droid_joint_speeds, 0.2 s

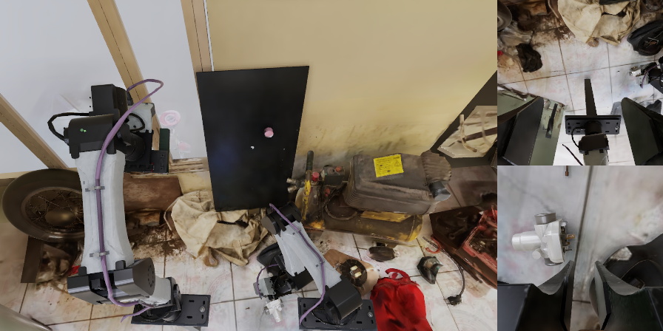R joints 32 185 47 60 -31 -74, 125 -85 124, -12 53 -84, 95 31 7, 22. L joints 11 85 109 -87 6 10, 271 270 778, 48 -1 -88, -2 -100 1, 87. Camera -116 13 1379, 56 1 -83, 3 -100 0

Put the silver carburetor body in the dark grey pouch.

[0.19, 0.10, 0.09, 0.04, 0.03, 0.09, 0.75, 0.00, 0.00, 0.00, 0.00, 0.00, 0.00, 0.00]
